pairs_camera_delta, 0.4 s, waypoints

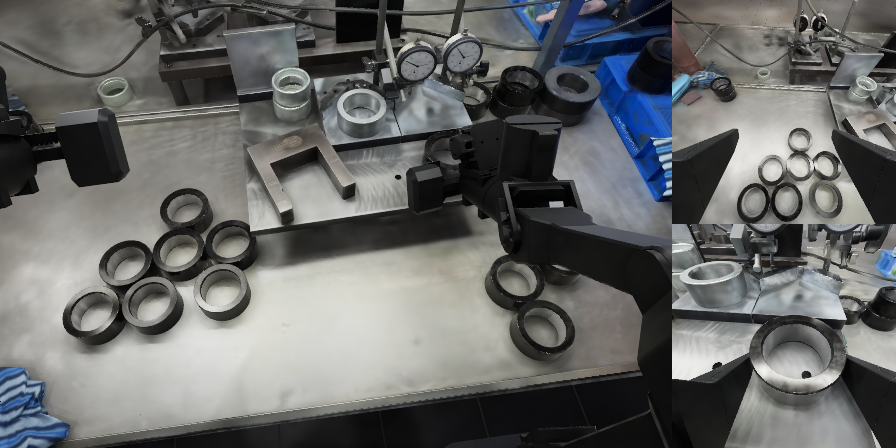R 171 -93 682, -24 -43 87, 96 -23 15, 71. L -287 -77 453, -12 -32 94, 99 -15 7, 86. Camera 628, -1 -54 -84

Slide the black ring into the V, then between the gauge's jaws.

R: position x=+0 y=-16 z=-23 rotation rx=+0.1 ry=+0.2 rz=+0.1 grip=-12 | L: rotation rx=+0.1 ry=+0.0 rz=+0.0
